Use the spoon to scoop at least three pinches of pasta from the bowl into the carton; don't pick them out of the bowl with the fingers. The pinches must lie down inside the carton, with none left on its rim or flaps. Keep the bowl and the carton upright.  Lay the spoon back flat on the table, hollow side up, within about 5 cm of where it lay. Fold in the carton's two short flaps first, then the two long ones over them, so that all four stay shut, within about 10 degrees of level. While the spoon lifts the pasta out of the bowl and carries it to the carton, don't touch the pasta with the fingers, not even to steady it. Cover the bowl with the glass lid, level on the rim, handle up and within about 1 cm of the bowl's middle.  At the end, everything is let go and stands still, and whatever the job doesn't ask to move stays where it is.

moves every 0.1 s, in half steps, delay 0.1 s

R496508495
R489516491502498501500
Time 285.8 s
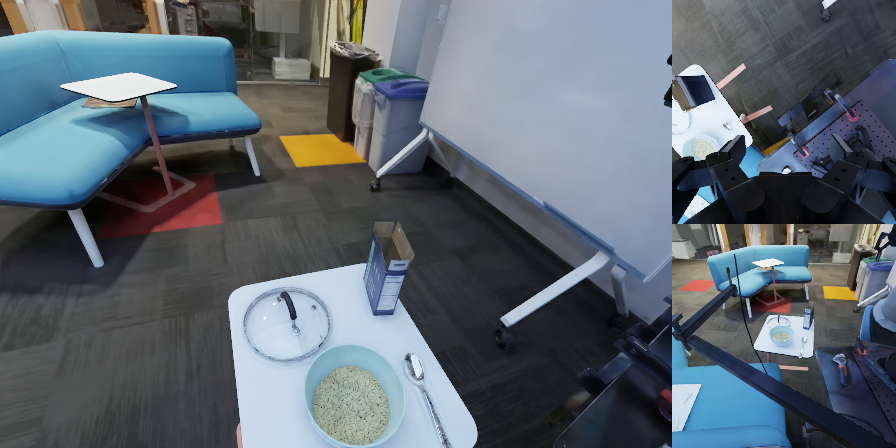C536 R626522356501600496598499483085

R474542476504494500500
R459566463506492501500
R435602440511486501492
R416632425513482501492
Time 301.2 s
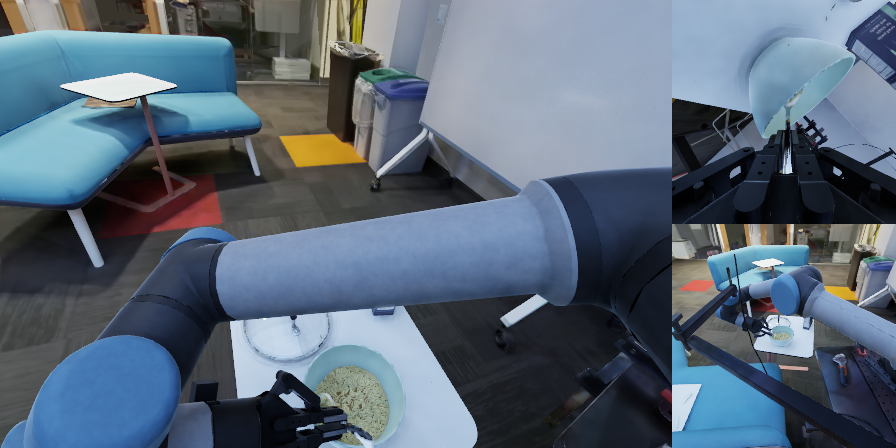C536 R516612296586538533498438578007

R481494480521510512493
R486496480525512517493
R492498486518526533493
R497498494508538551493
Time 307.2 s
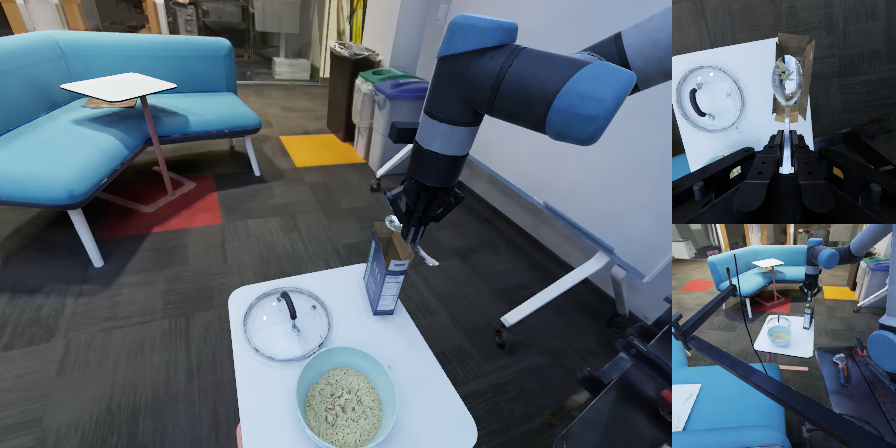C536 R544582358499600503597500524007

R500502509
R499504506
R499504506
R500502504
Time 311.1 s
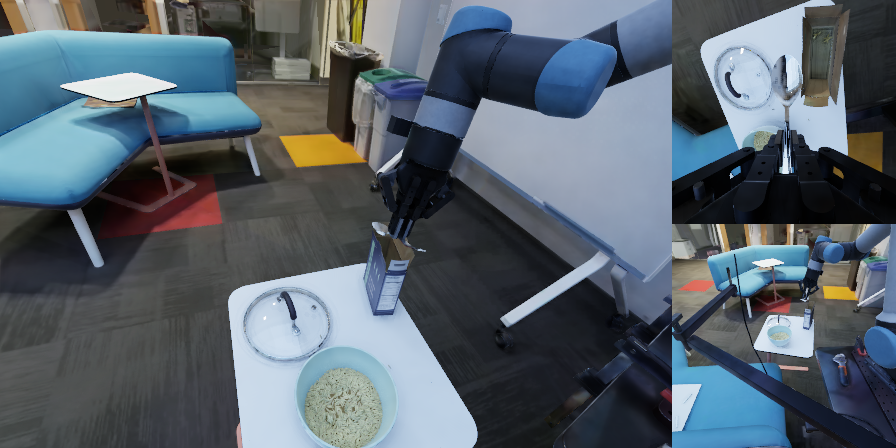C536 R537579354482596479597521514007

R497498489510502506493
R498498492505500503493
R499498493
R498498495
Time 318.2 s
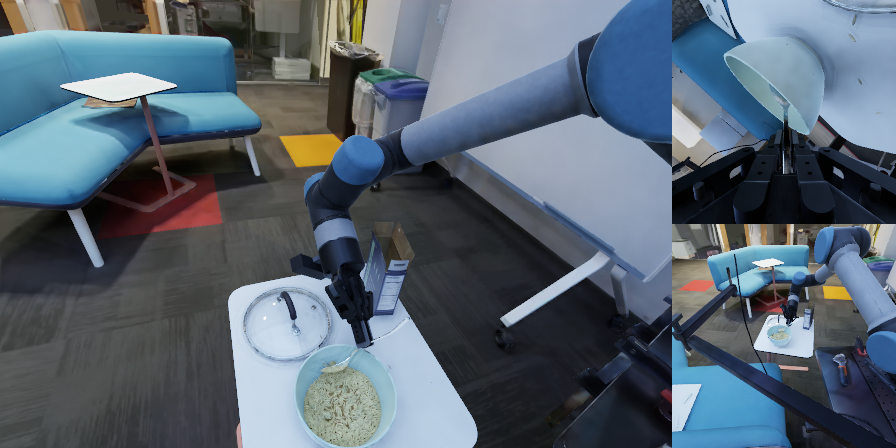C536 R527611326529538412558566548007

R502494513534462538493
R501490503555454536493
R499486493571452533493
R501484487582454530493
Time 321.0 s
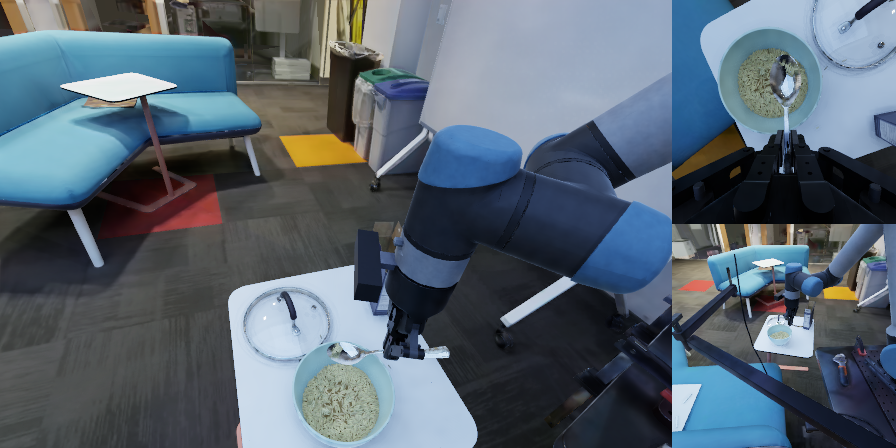C536 R534602317497600500505500600007

R502496501
hold
hold
hold
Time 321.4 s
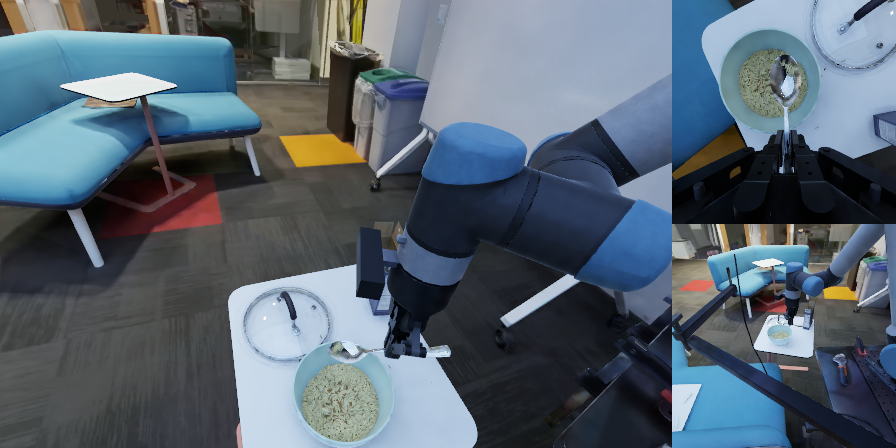C536 R534601317496600500505500600007

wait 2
R502498505501506498493
R506494510501512498493
R512482523501526498493
R519470536500540500493
R527454554500560500493
R532442569500576500493
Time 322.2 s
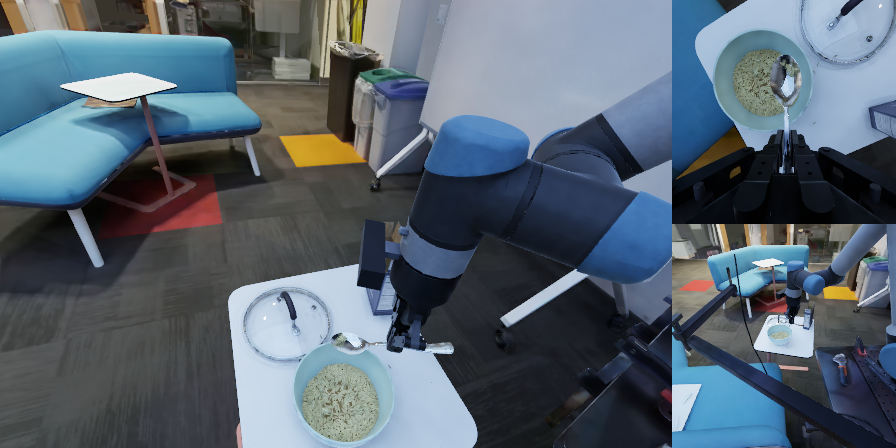C536 R535599319497600501514500599007

R535434584500590500493
R536428594500600500493
R532430601500606500493
R529432608500608500493
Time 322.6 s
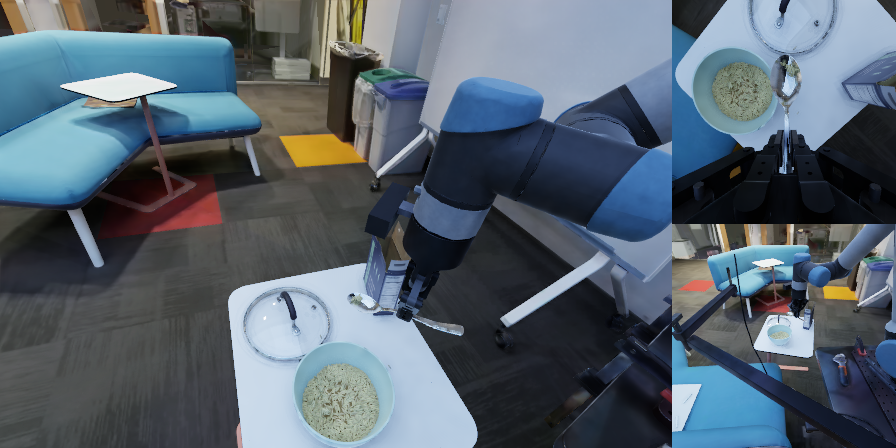C536 R539592328497600502547500588007

R523442614500610500493
R518450618500608500493
R513462615500602500493
R509472611500594500493
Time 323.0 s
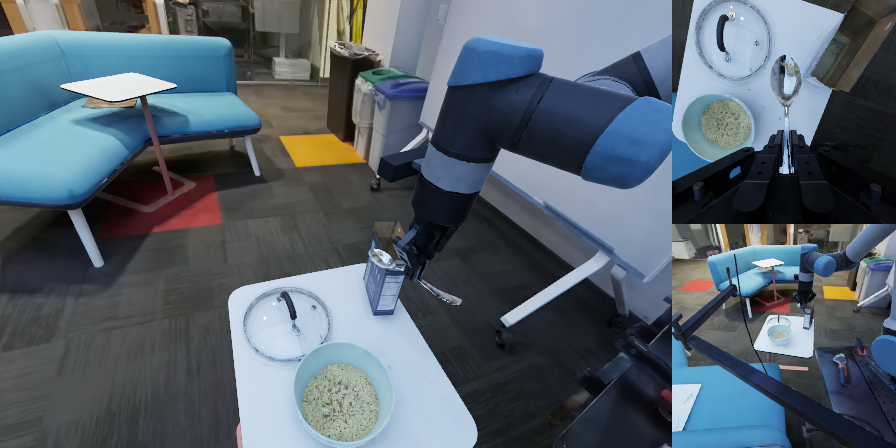C536 R542585341498600503581500559007

R507482598500580500493
R505490585500568500493
R502494565500552500493
R502498549500538500493
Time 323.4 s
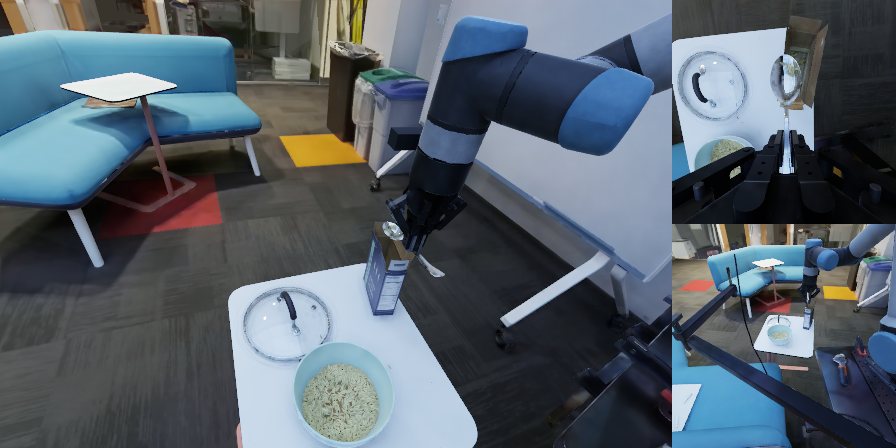C536 R543582353499600503596500528007

R500500532501524498493
R500502521499514497493
R500502512499508497493
R499504506
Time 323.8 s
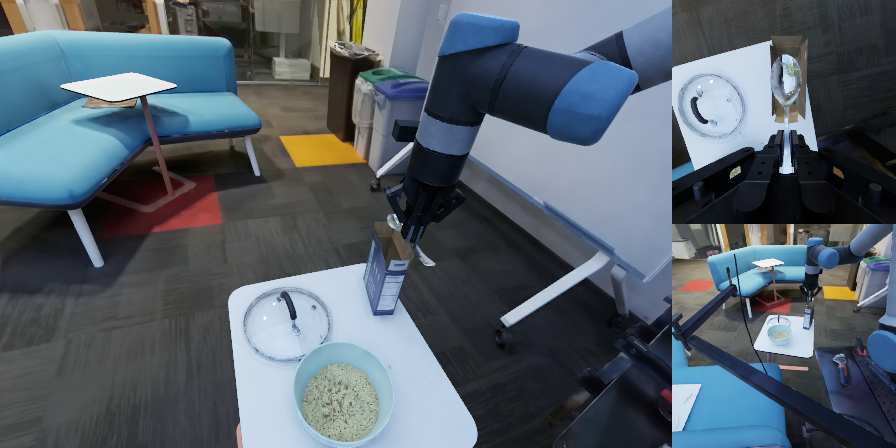C536 R544581358499600504599500516007

R500504504
R499504502
hold
hold
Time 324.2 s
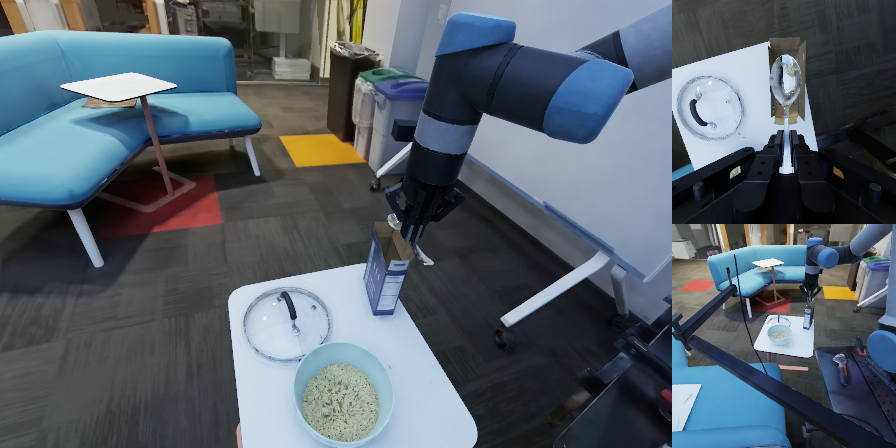C536 R544582358500600503599499514007

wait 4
R499498502495500502493
R499498502488500500493
R499498506472500496493
R500498509457498494493
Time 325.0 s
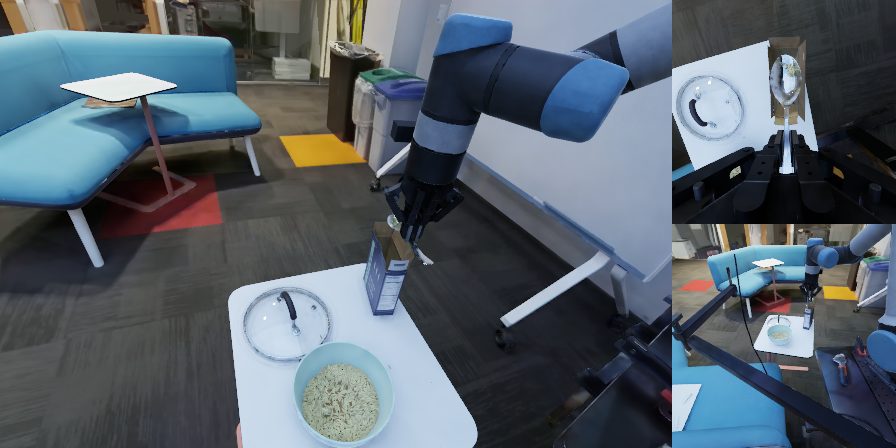C536 R544582358500600501599499514007

R497500514439498491493
R496500519425498490493
R496502523417500488493
R494502527415500489493
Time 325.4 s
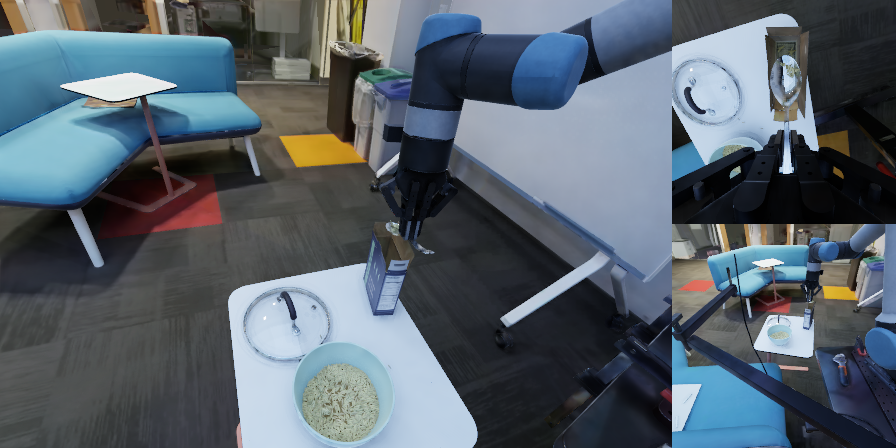C536 R543582360504598479599499515007

R495504529416500487493
R495506529417500488493
R494508531422500488493
R494510531425500490493
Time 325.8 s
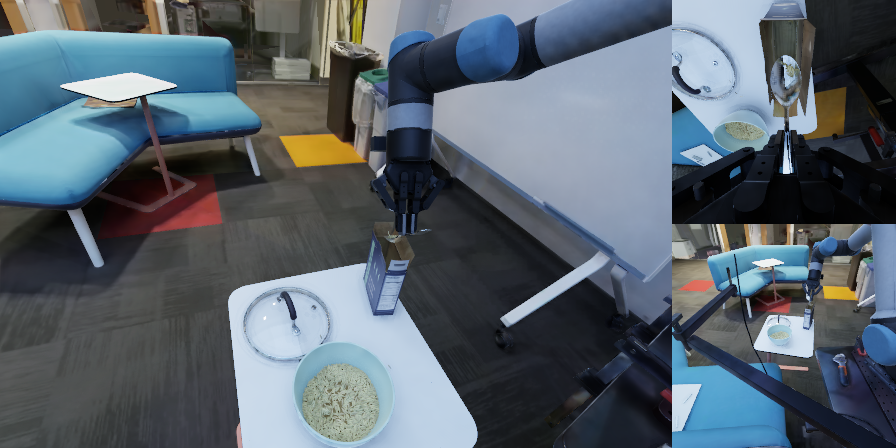C536 R543583363510584447599498515007

R495512529430502490493
R495512529434502490493
R497510526440502492493
R496510523447500493493
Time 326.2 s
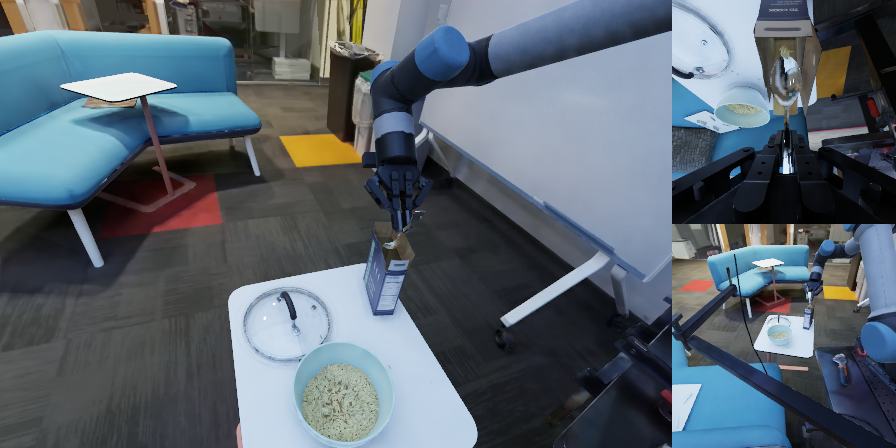C536 R542584367513564425599498516007

R498496512470500497493
R500482500491500500493
R502458480527500506493
R504436465553502512493
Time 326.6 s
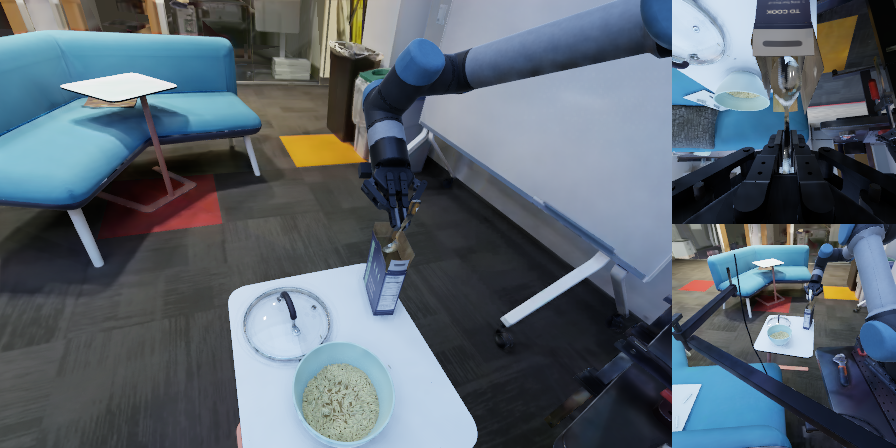C536 R542584368514552416599499516007

R497434448577504523493
R491440435592506532493
R481462427602510544493
R473482422604510552493
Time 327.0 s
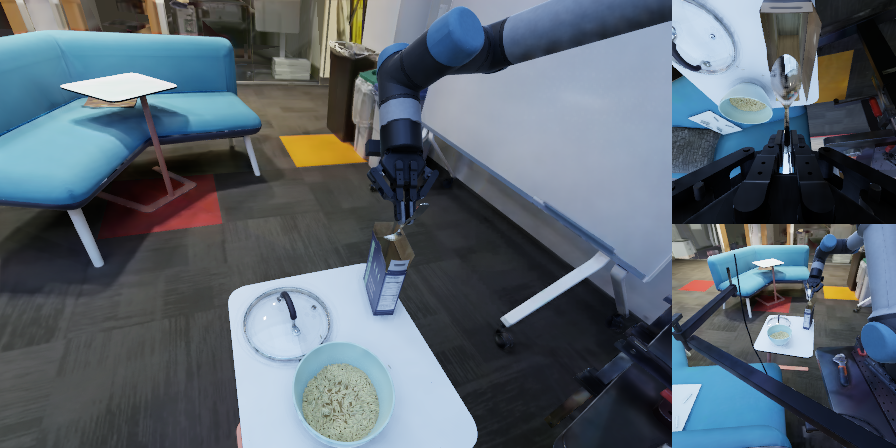C536 R542578364509574433599502515007

R470496428597510552493
R470504435587510549493
R477504448567508540493
R481504460551506531493
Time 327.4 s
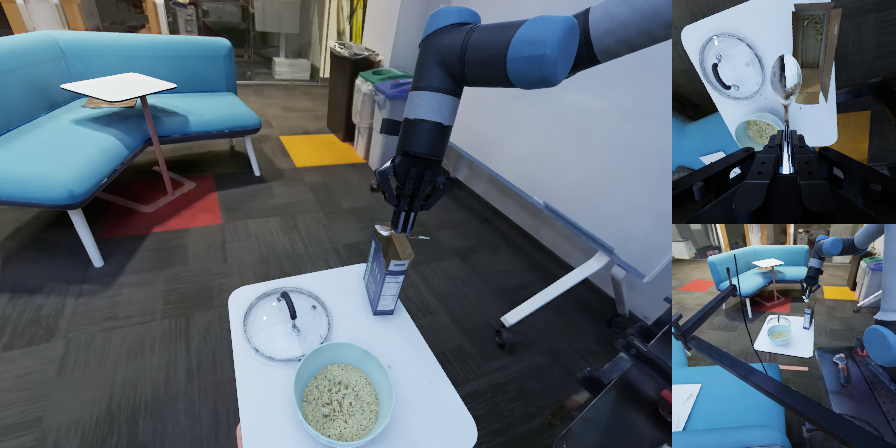C536 R538578356489594468598516514007

R488500473532504520493
R492498482520502514493
R495498488510500506493
R498496492505500503493
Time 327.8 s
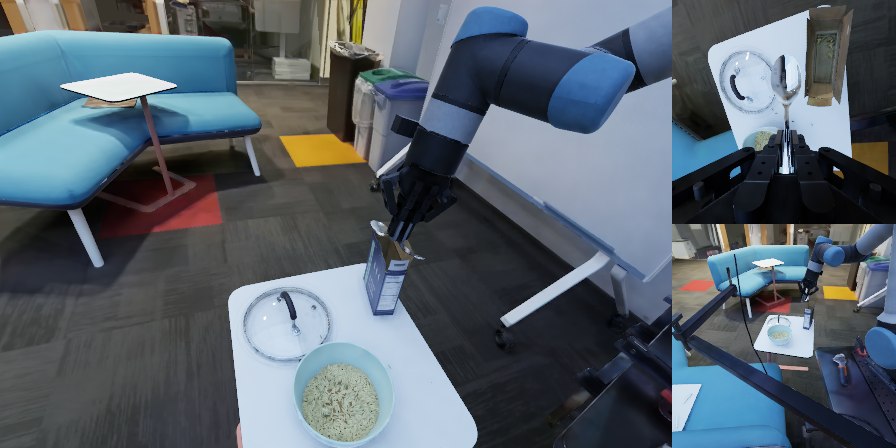C536 R536578353479597484596523515007

R499496493
R500496496
R500498496
hold
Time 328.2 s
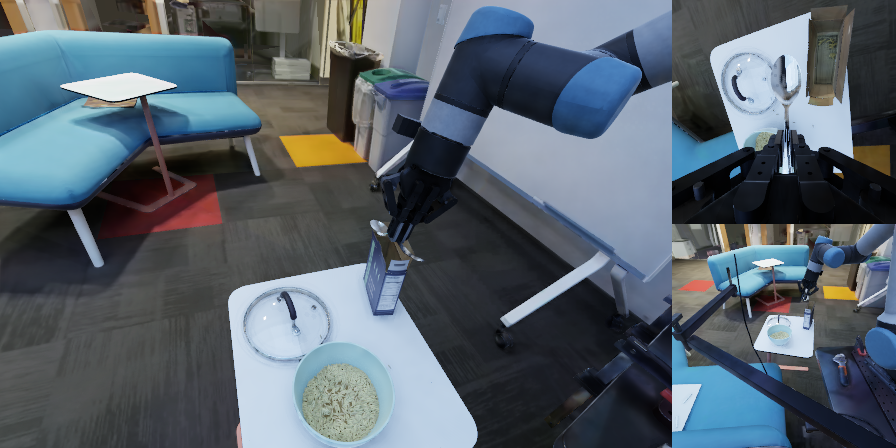C536 R536578352478597486596524515007

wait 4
R505502491503500499493
R511504481505500498493
R527512453514498496493
R541518427520498493493
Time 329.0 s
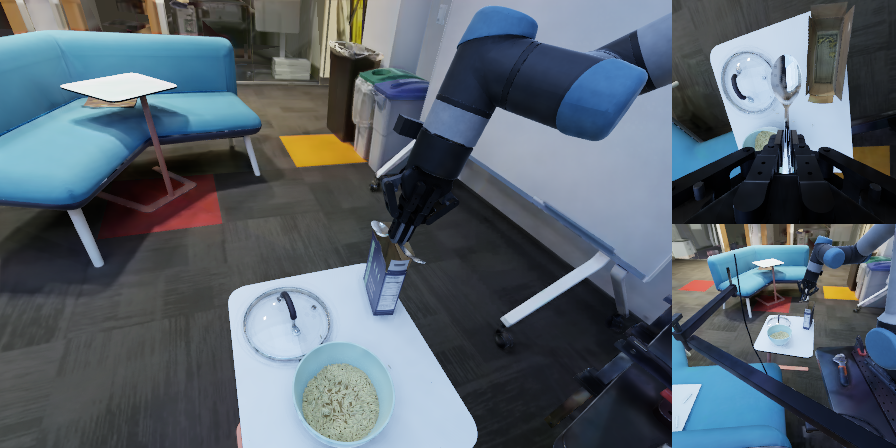C536 R537578351479597487596523516007

R559528396530496492493
R574536369536496488493
R578550362539496488493
R579562363541496489493
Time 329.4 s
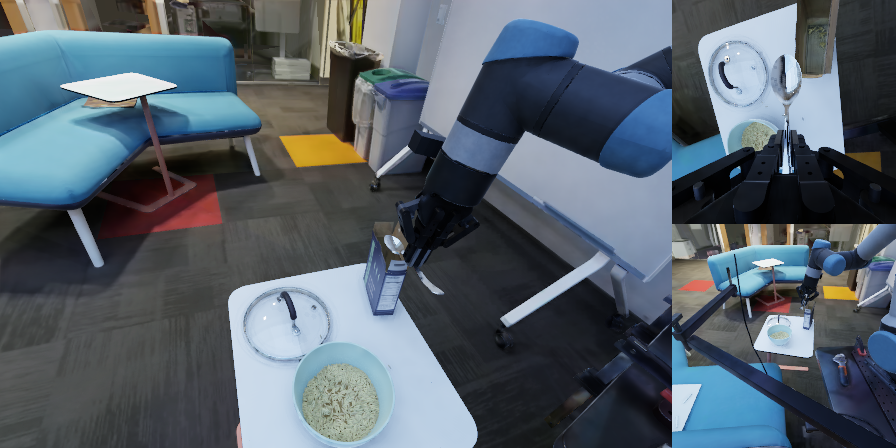C536 R543581340482598497596518520007

R570586381538498489493
R563604397535498490493
R549630422531498490493
R538650441528498491493
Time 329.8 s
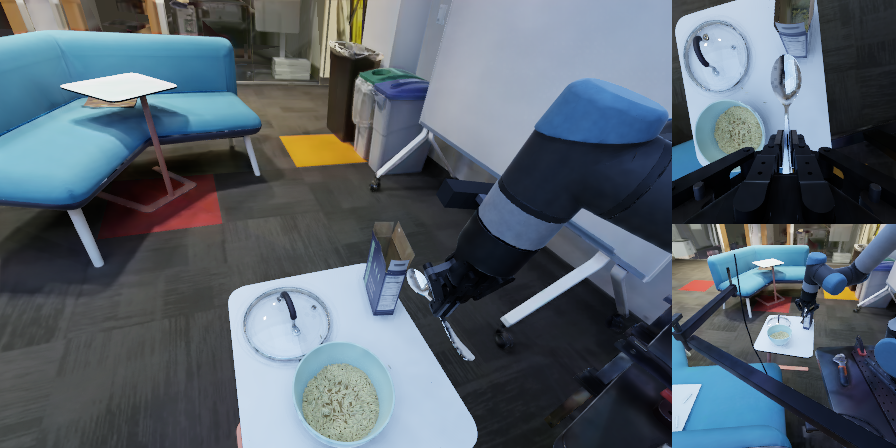C536 R551591325487598513597510523007

R529664457526498491493
R524674465523498492493
R520664472520498493493
R517654478517498494493
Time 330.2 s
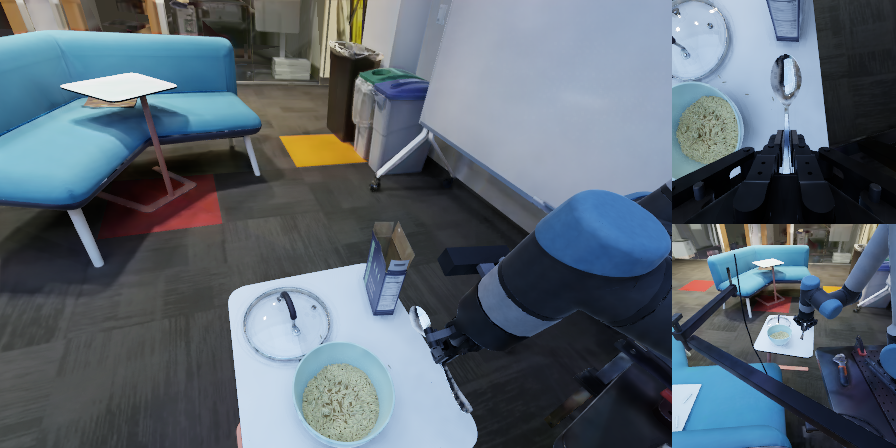C536 R555609319490597524597504525007

R514626483512500495493
R510602487508500498493
R506578494
R502562497
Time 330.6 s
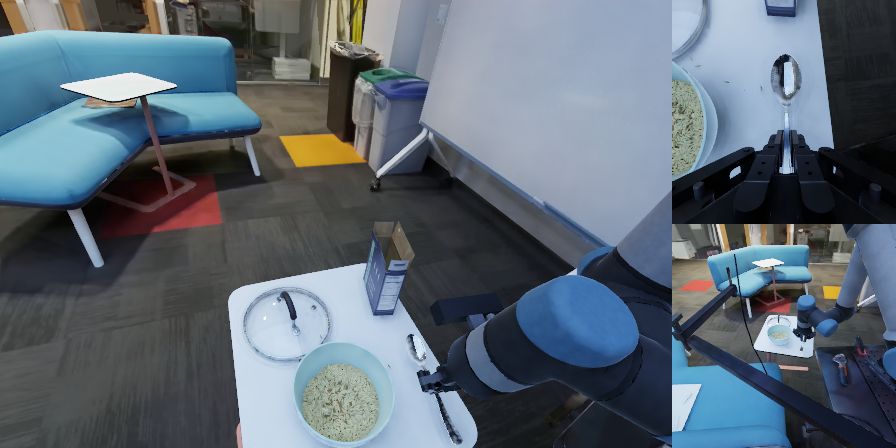C536 R556625317492595529597501525007

R501544498
R500534500
R500522500
R499514502
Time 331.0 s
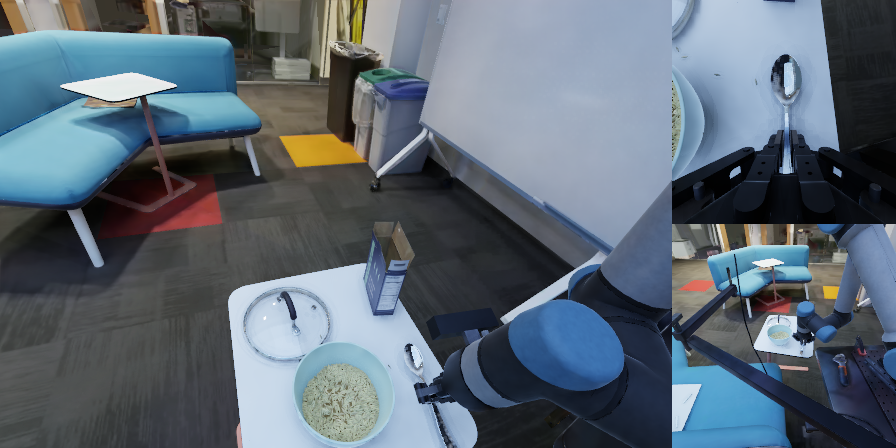C536 R557630316492595530597501525007

R499510502
R497506501
R497506501
R499504502
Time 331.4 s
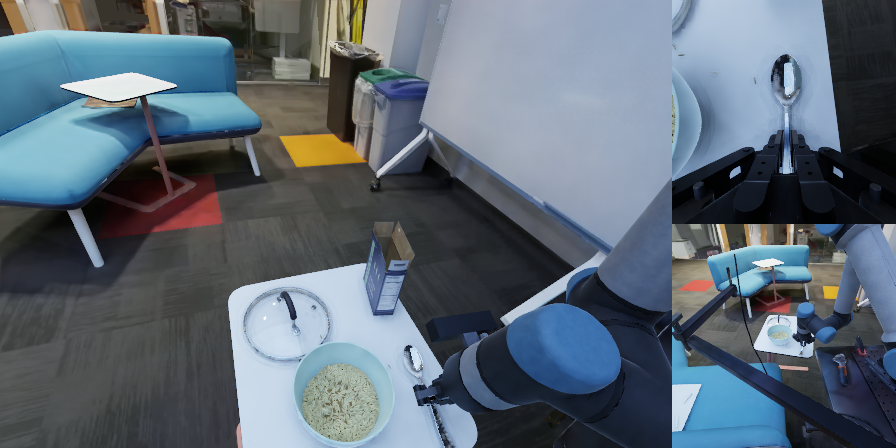C536 R557631316492595530597501525007

hold
hold
hold
hold
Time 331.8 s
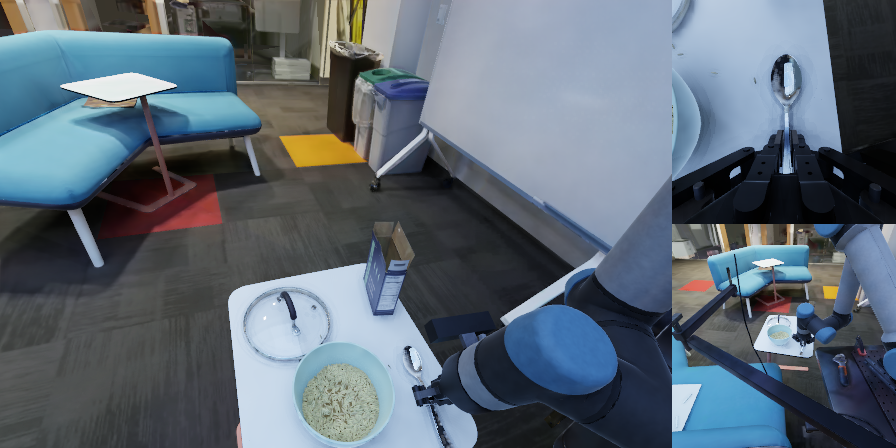C536 R557632316492595530597501525007

hold
R500498500500500500518
R500498500500500500518
R500498500500500500518
R500498500500500500518
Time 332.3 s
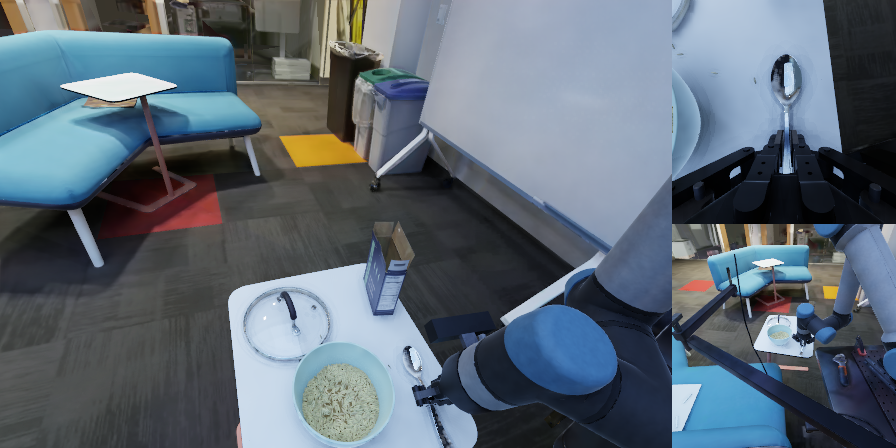C536 R557632316492595530597501525011

R500488500500500500512
R500478500
R501452507499494497500
R500428512498486496500
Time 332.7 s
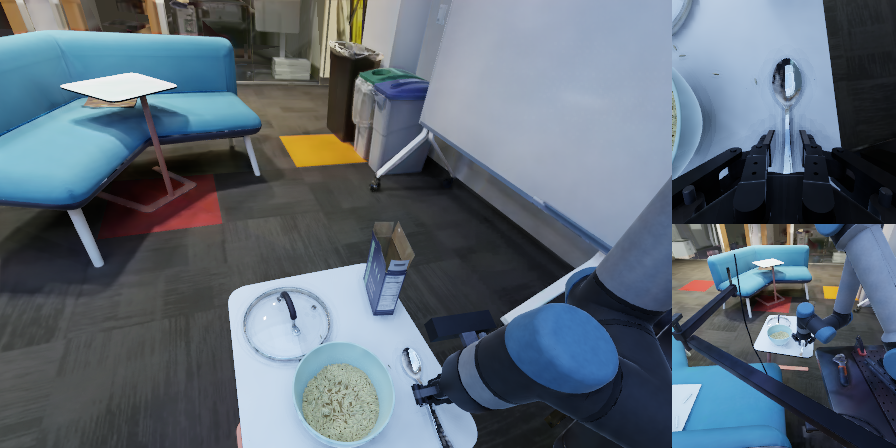C536 R556631316492595530597501525025

R500400532495466493505
R501380551493446489505
R501368579491420483511
R501364599487398479511
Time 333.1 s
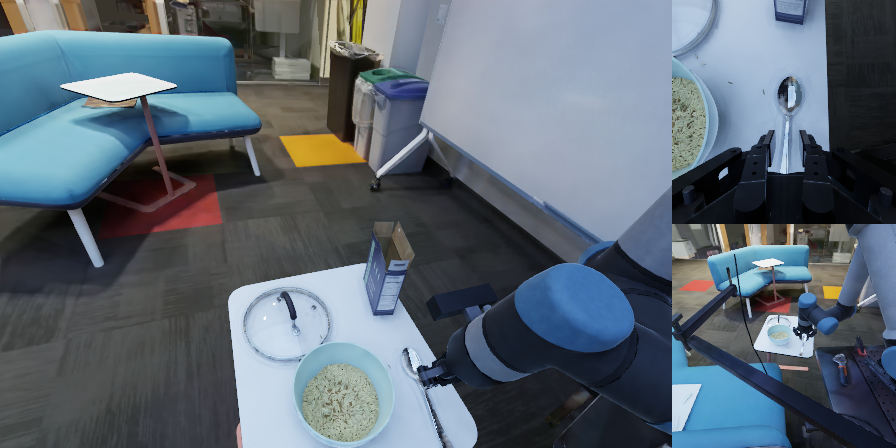C536 R556620320491596527593498537027

R501366620485382478512
R500372633484374475511
R500382647483370477509
R501392657482368476507
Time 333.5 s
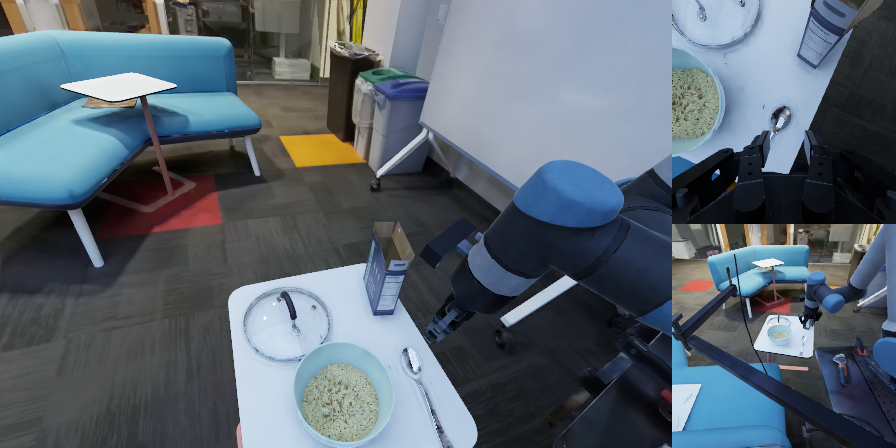C536 R556605333490598517567494574038

R501408657483374477505
R501422657485380478500
R501438641486396480500
R501452625488412484500
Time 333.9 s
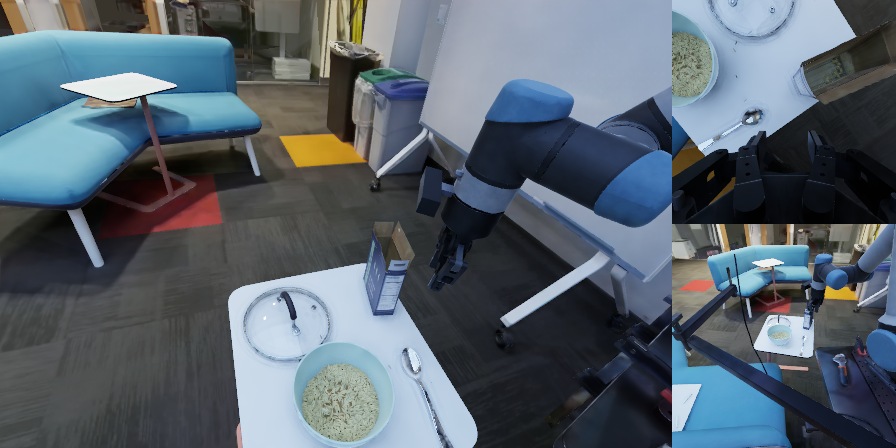C536 R556594351495600506520495598044

R501466595491434488500
R501478572493452492500
R500488544494470494500
R499494527497482498500
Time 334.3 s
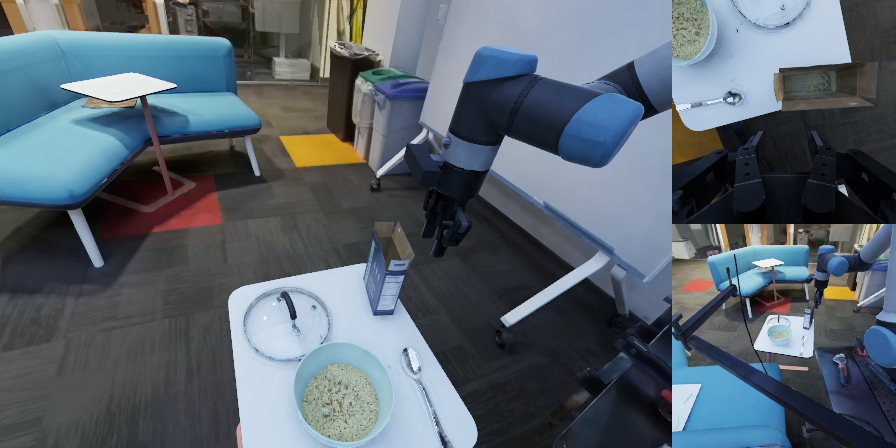C536 R556589364499600501489499599044

R499498513498492499500
R501500507
R500502504
hold
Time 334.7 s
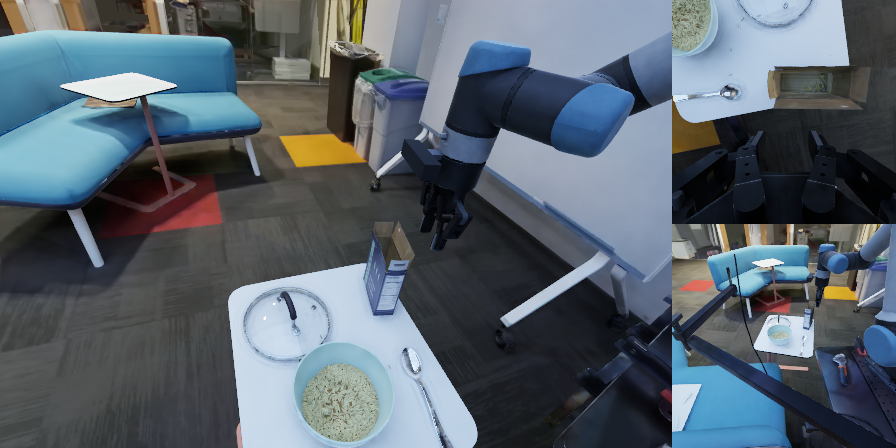C536 R556588366500600500484500599044

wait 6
R488502493
R473504487
R445506476
R418508465
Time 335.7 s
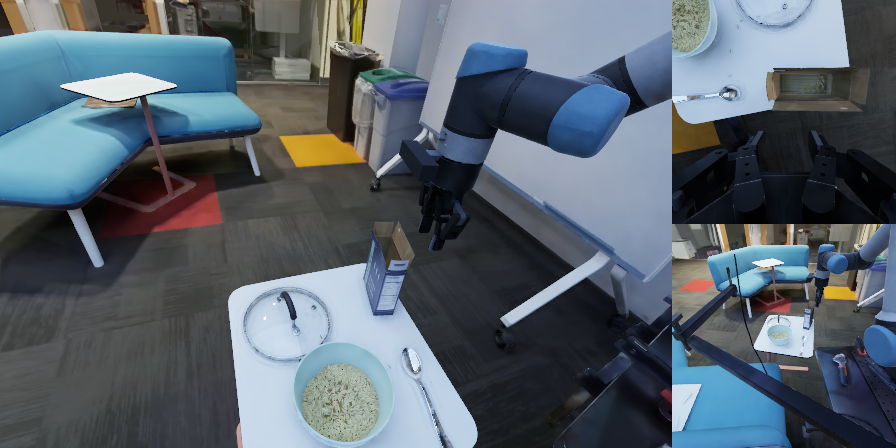C536 R555589366500600500484500599044

R418514465
R424520468
R446532474
R466542479
